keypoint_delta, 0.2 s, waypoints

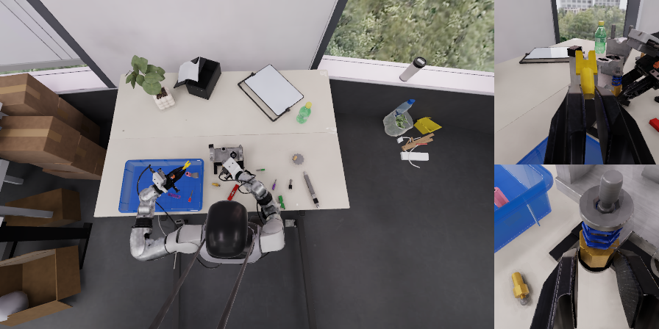R -86 969 293, -61 57 55, 68 1 74, 26. L -252 858 247, 75 5 66, 66 1 -75, 9. Camera 1053, 1 95 30, 100 -1 0

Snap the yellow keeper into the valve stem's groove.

R500500500509500510491500490 L510506500501511496515511484
